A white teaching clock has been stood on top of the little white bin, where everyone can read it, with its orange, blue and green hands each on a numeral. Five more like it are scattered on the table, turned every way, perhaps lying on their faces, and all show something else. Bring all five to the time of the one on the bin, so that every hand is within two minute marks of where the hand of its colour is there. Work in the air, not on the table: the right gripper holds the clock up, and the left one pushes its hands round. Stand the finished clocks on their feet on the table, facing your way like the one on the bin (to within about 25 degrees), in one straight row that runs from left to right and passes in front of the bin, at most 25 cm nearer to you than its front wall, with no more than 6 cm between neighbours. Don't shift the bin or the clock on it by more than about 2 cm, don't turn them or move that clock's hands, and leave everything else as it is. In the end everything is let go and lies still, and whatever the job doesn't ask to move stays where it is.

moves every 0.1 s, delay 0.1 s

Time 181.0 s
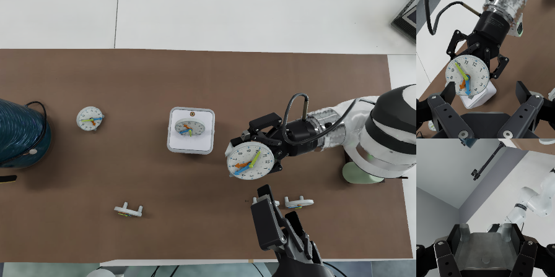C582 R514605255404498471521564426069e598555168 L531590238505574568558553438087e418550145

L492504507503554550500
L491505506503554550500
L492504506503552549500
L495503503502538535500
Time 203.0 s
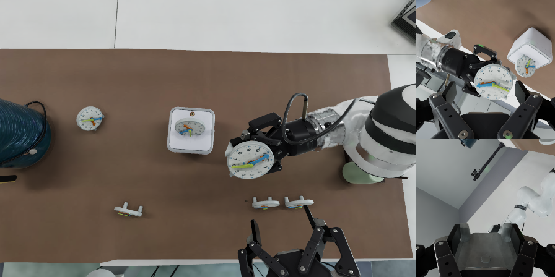C582 R514605255404498471521564426068e598555168 L531588232506572569414538467086e417549141

L510503506
L509502504
L506501501
L502499500
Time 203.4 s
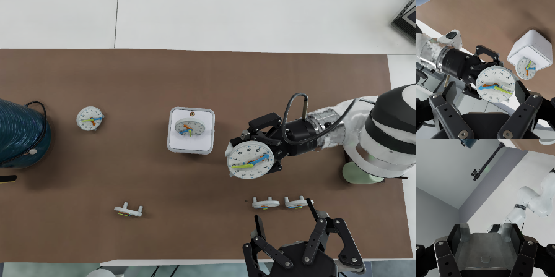C582 R514605255404498471521564426068e598555168 L534589234505573568415538465086e419550145

L499498499
L497498498
L497499498
L497499499
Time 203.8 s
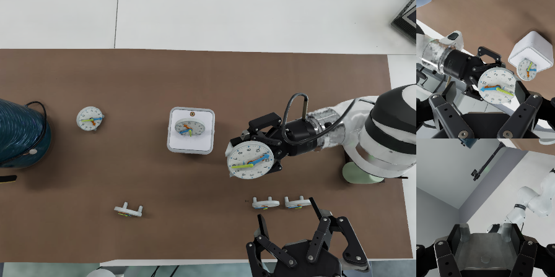C582 R514605255404498471521564426068e598555168 L535589234505574568415539464086e419550146

L497499499
L497499499
L497499499
L497499499
L497499499
L497499499
L497499499
L497500499
L497500499
L497501499
L498502500
L498502500
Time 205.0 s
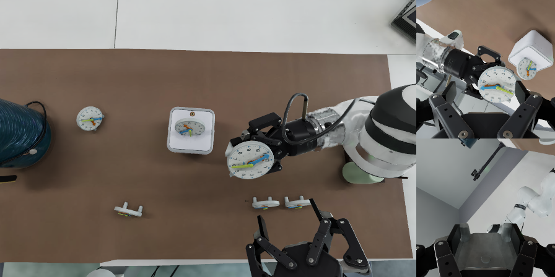C582 R514605255404498471521564426068e598555168 L534588234505573568415539465086e419550146

hold
hold
hold
hold
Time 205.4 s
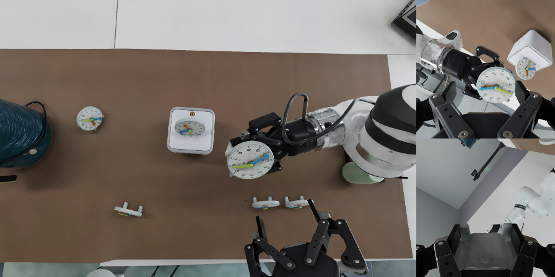C582 R514605255404498471521564426068e598555168 L534589234504573568415538465086e419550145

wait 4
R502501501500501498490 L495504509500516512500
R504502502499503496490 L488507518499530526500
R504502502499503496490 L481510525500541537500
R503501501499503496490 L478512527500546541500
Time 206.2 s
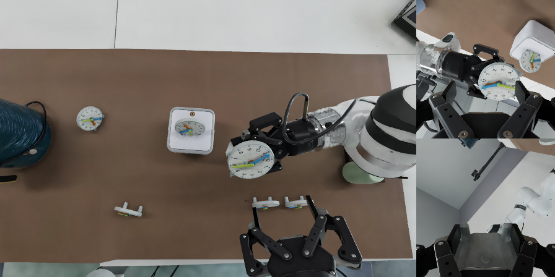C582 R515605255404499472521564426068e598555168 L532589237505573568405525481086e418550145

R501501500499502497490 L480515525500548542500
R500501500499501497490 L481516523500548543500
R500502501499501497490 L486518519500538534500
R500502501499501497490 L491518516499528525500
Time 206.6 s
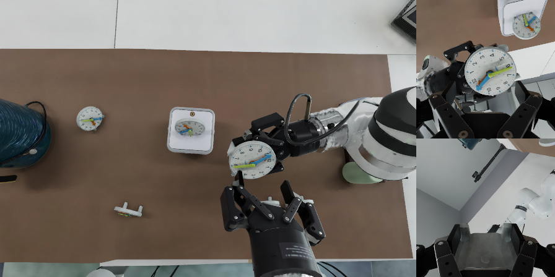C582 R515605255404499473520564426068e599554167 L526593248505573568406481527086e417549146

R500501501499501497490 L497517511498517514500
L501516508498509507500
L505512504498505503500
R499501498 L506508502498504502500
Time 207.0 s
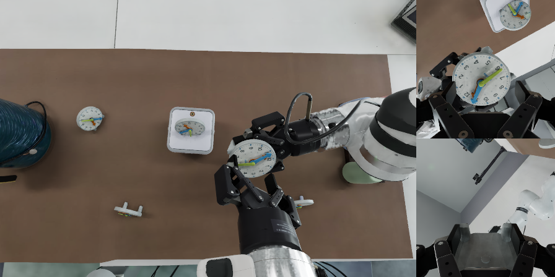C582 R515605256403500474520563425068e599554167 L523597252505574568415467542086e416549146

R499503498 L507505501498503502500
R499503498 L507503501499503501500
R499502499 L507503501499502501500
L506503501499502501500
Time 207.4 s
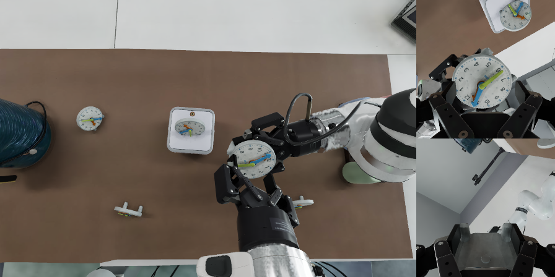C582 R515605256403501474521562425068e599554166 L523598252505574567416467543086e416549146

L506503501
L506503501
L506503501
L506503501
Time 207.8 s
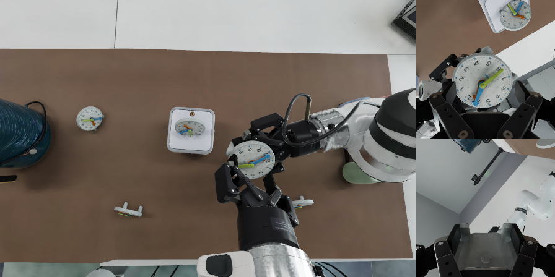C582 R515606255403501474521562425068e599554166 L523599252505574567417466544086e416549147

L506501501
L505499501
L504497501
L502497501
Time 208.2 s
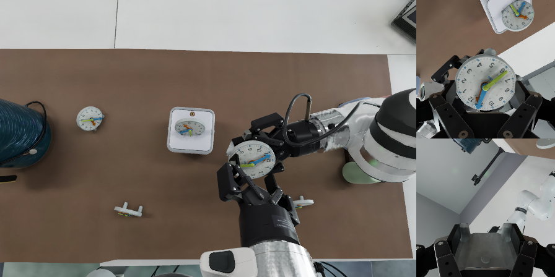C582 R515606255403501474521562425068e599554166 L524600252506574567417467544086e417550147

L500498501
hold
hold
hold
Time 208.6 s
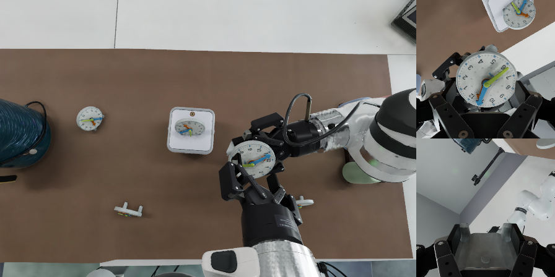C582 R515606255403502474521562425068e599554166 L525599252506574567417467545086e417550148

hold
hold
hold
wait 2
L500500499500500500482
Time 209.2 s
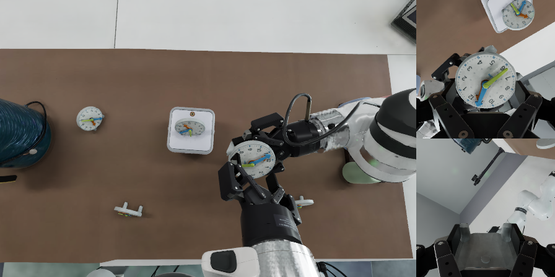C582 R515606255403502474521562425068e599554166 L524599252506574566417467544086e417550148

L500500499500500500482
L500500499499486487482
L499500499498472475500
L499501499497460464500
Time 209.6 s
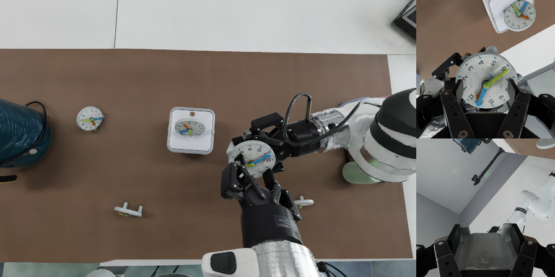C582 R515606256403502474521563425068e599554166 L524599252506574567412472539068e417550148

L499501499497455460500
L499501499497453458500
L500501499497453457500
L500501499497452457500
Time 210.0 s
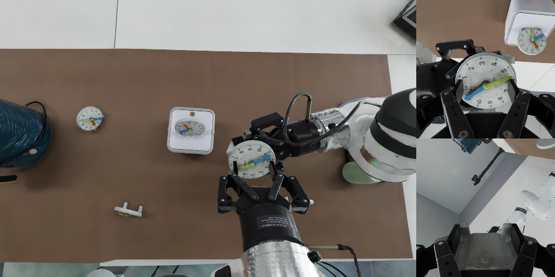C582 R515606256403502474521563425068e599554166 L524599252505574567400505502068e417550148

L500501499497452456500
L499501500496452456500
L499501500496452456500
L499501500496452456500
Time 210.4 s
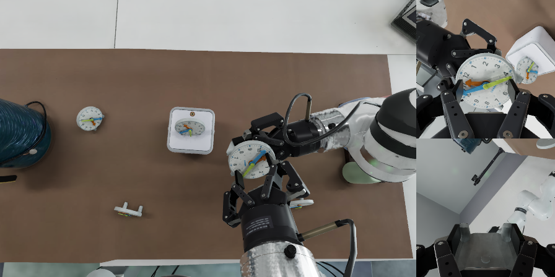C582 R515606255403502474521563425068e599554166 L524599252505574567429550451068e417550148

L500501500496452456500
L500501499496453456500
L500501499496453456500
L500501499497459462500
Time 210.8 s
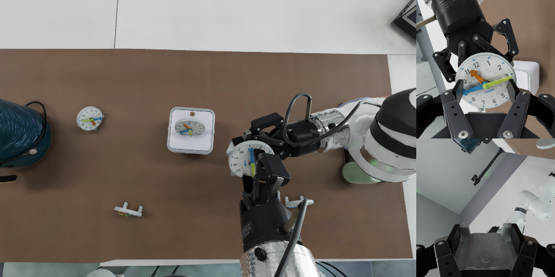C582 R515606255403502474521563425068e599554166 L524599252505574567487567427068e417550148

L500501499497466468500
L500501499498479479500
L500501499499488488500
L501501499499494493519
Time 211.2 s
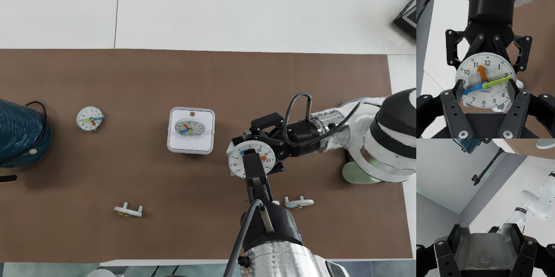C582 R515606255403502474521563425068e599554166 L524599252504574567530563429068e417550148

L501501499499497496519
L501501499499498497519
L501501499499498497507
L501501499499499497500
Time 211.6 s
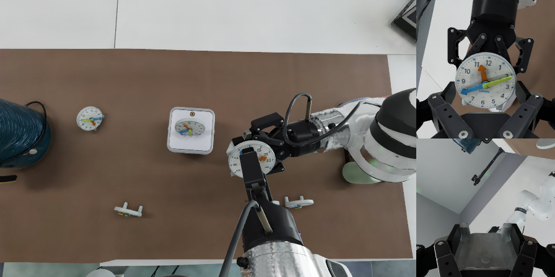C582 R515606255403502474521563425068e599554166 L524599252504574567534562429087e417550148

hold
hold
L500502499
L499502498
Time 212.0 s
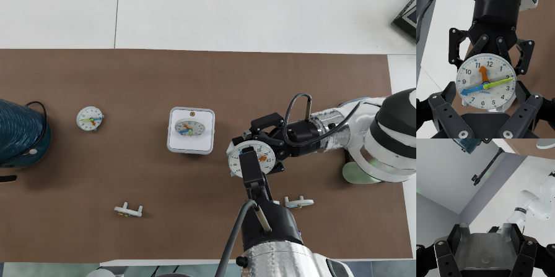C582 R515606255403502474521563425068e599554166 L524599253505574567535562430087e417550148

L499502498
L499502499
L498499496499483485500
L498496494498465470500
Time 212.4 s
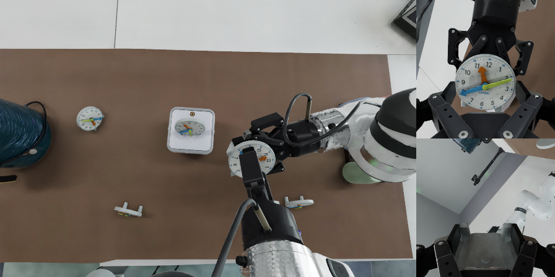C582 R515606255403502474521563425068e599554166 L524599252506574567538560430087e417550148

L498496495497454459500
L497496495498463468500
L496495497498460466500
L495495498498455461489
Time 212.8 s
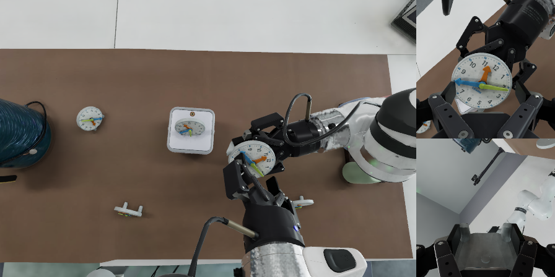C582 R515606255403502474521563425068e599554166 L525599251506575566580536452087e417550148

L495495498497450457489
L495495498498461467490
L495495498499477481500
L495495498500489492500
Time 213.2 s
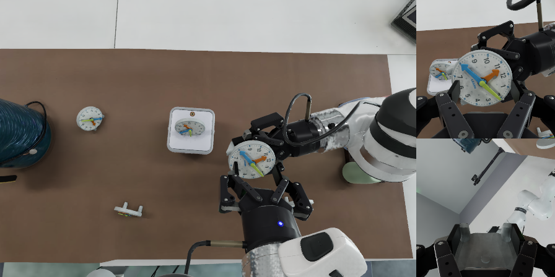C582 R515606255403502474521563425068e599554166 L525599251506575566600500492076e417550148

L495495498501495497474
L495495498501497499474
L495495499501498500474
L495495498501499500489
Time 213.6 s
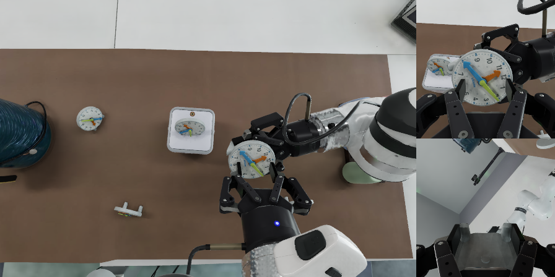C582 R515606256403502474521563425068e599554166 L525599251506575566600495497056e417550148

L495495498
L495495499
L495497499
L496499499
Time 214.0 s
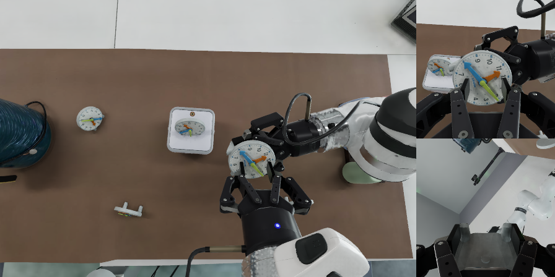C582 R515606256403502474521563425068e599554166 L525598251506575566600494498050e417550147

L496501500
L497502500
L498503500
L498502500
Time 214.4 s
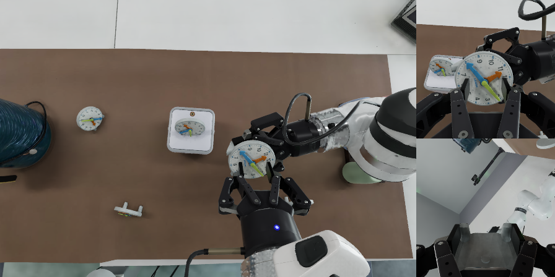C582 R515606256403502474521563425068e599554166 L524598251505575566600495498050e417549147

hold
hold
hold
hold
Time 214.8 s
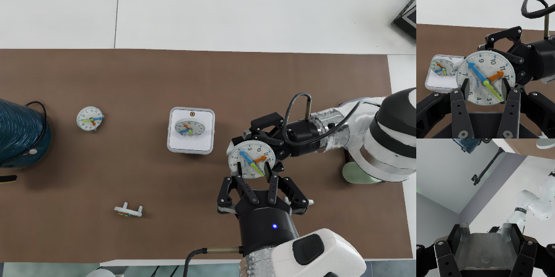C582 R515606256403502474521563425068e599554166 L523598251505575566600495498050e416549147

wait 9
L501500500501515514500
L501500500502530527500
L501500500503541537500
L501500501503546541500
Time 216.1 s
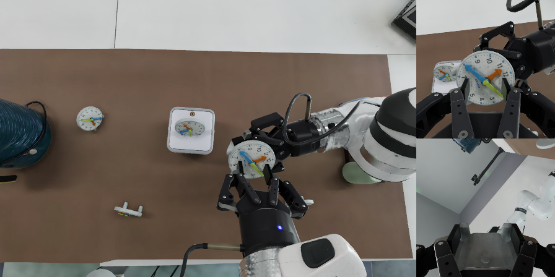C582 R515606256403502474521563425068e599554166 L523598251505574567599505486050e416549146

L501500500503547543500
L501500500503548544500
L501500500503548544500
L500500500503549544500
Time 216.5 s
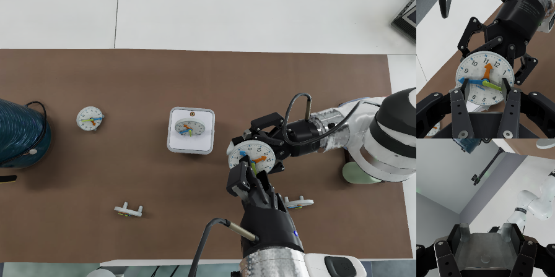C582 R515606256403502474521563425068e599554166 L524598251505574567570545444050e416549146

L500500500503549544500
L500500500503548544500
L500500501503548544500
L500500501503548544500
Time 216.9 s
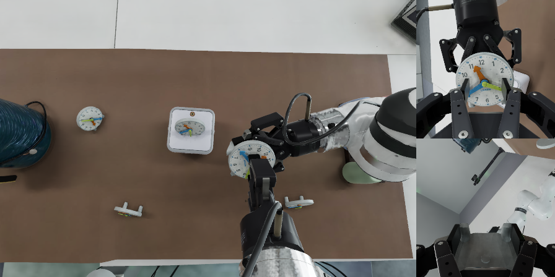C582 R515606256403502474521563425068e599554166 L524598251506574567508566426050e416549146

L499500501503548544500
L499500501503548544500
L499500501503541538500
L499500501502533531500
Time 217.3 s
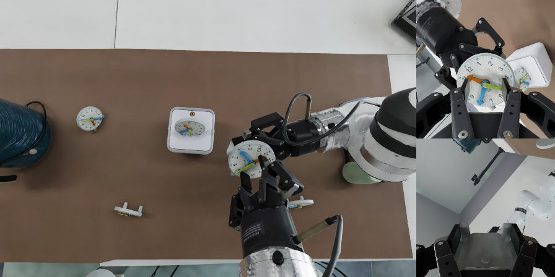C582 R515606256403502474521563425068e599554166 L524598251507574567442557442050e416549146

L499500501501520520500
L499500501501511511500
L499500501500505506500
L499500501500502503500
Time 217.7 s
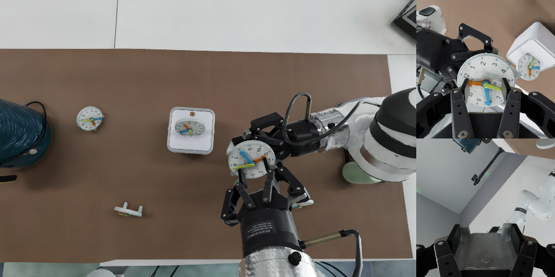C582 R515606256403502474521563425068e599554166 L524598251507574567416541463050e416549146

L499500501500501502515
L499500501500500502515
L499500501500500502515
hold
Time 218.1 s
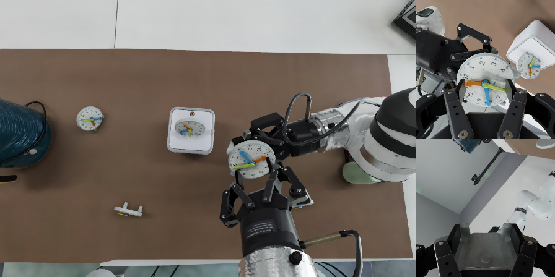C582 R515606256403502474521563425068e599554166 L524598251506574567415539464063e416549147

hold
L502498500
L502498501
L502498502
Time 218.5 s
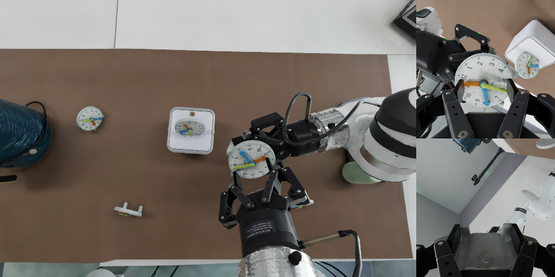C582 R515606256403502474521563425068e599554166 L524598251506575566415538464065e416549146

L501498502
L501498503
L502498502
L502490493500500500521
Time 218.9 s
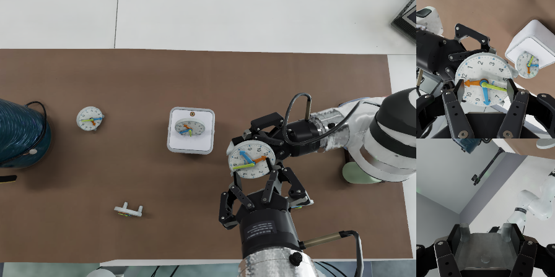C582 R515606256403502474521563425068e599554166 L524598251505575566415538464065e416549146

L503482484500500500521
L513478469500500500520
L522477457500500500508
L527481453
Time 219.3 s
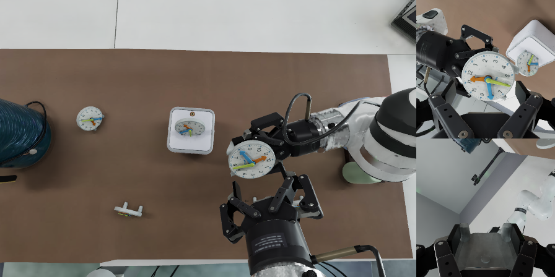C582 R515606256403502474521563425068e599554166 L525594248505574567415538464086e417549146

L529485456
L520492474
L513498490
L508503501
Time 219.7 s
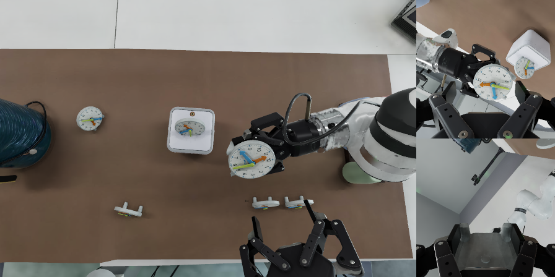C582 R515606256403502474521563425068e599554166 L532588234505574567414537465086e418549144

L506505505
L506505505
L506505505
L505504504
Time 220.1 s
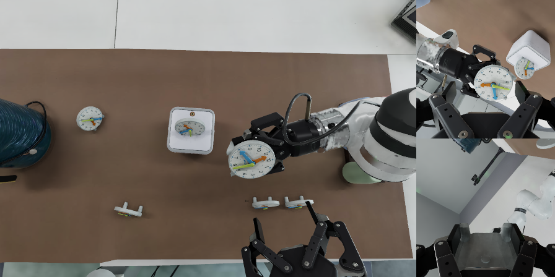C582 R515606256403502474521563425068e599554166 L533588233505574567414538465086e418549144

L505502502
L503501500
hold
L499499499
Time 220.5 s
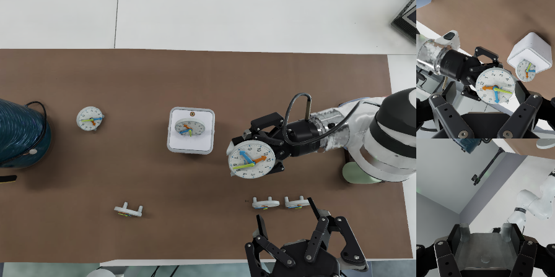C582 R515606256403502474521563425068e599554166 L534589234505575566415538464086e419550146

L498499500
L498499500
L498499500
L498499499
L498499499
L498499499
L498499499
L498499499
L498499499
L498499499
L498499499
L498499499
L498499499
L498499499
L488504510501512510490
L478509522501523520490
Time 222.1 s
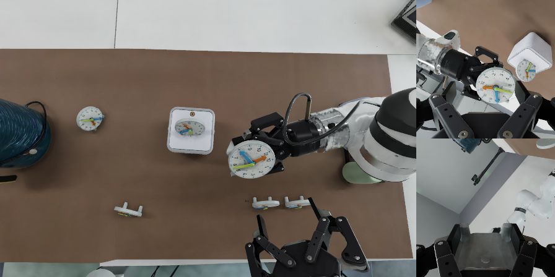C582 R515606256403502474521563425068e599554166 L534589234505574567414538465086e419550146

L469515533501533529490
L463520539501537532500
L467522533500535529500
L473522526500531525500
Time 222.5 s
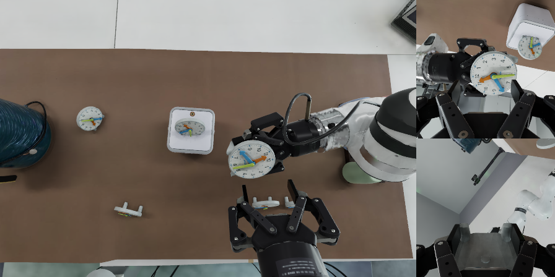C582 R515606256403502474521563425068e599554166 L526591245504574567401510494076e417549146

L483521516499520516500
L491520509498512508500
L496518505498506502500
L499516505498504500500
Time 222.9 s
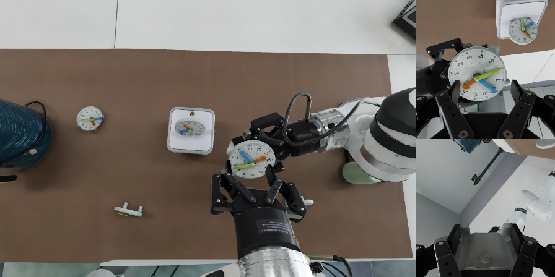C582 R515606256403502474521563425068e599554166 L521596252503574567401492513076e416549146

L500512503498503499500
L501509502
L502507501
L502506501
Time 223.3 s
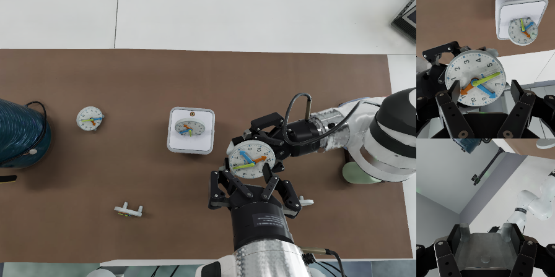C582 R515606256403501474521563425068e599554166 L520598253504574567401492515076e416549146

L502507501
L502507501
L501506500
L501505499
L501502498
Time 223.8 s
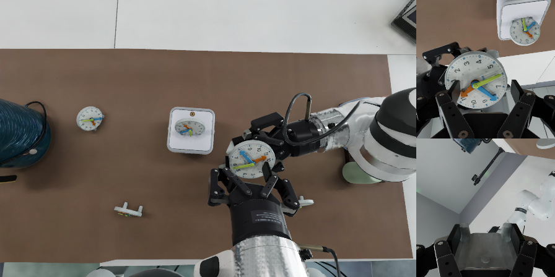C582 R515606256403501474521563425068e599554166 L521599254505574567402492517076e416549146

L501501498
L501500498
hold
hold
